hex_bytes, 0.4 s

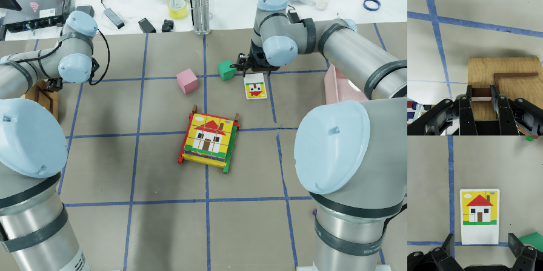R 160 756 580, 0 100 0, -100 0 -5, 87. L -567 713 524, -69 71 -14, 20 0 -98, 33. Camera 801, -4 91 41, 100 4 0

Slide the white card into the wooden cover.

80080080080080080000075A805747800800800FFB
